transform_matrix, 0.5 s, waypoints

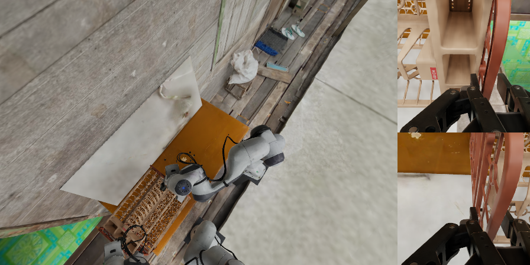R 368 169 450, 44 1 -90, -5 100 -1, 32. L 362 582 451, 47 2 -88, -5 100 -1, 29. Camera 119 186 1576, 22 -30 -93, -80 -60 0
right matrix: -0.895 -0.047 0.444 0.368 -0.045 0.999 0.014 0.169 -0.444 -0.007 -0.896 0.450; gripper: 0.032
left matrix: -0.881 -0.049 0.471 0.362 -0.046 0.999 0.017 0.582 -0.472 -0.006 -0.882 0.451; gripper: 0.029

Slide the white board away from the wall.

right matrix: -0.880 -0.034 0.473 0.379 -0.030 0.999 0.015 0.169 -0.474 -0.001 -0.881 0.458; gripper: 0.044
left matrix: -0.885 -0.038 0.465 0.364 -0.036 0.999 0.014 0.586 -0.465 -0.005 -0.885 0.453; gripper: 0.045
